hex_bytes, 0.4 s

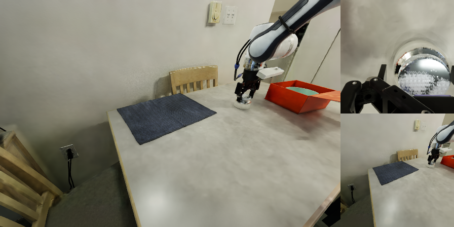R 404 320 673, 3 100 -2, -90 2 -43, 88. Camera 363, 0 52 86, 100 1 0

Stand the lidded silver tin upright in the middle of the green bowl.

8017FE8498058077F9002
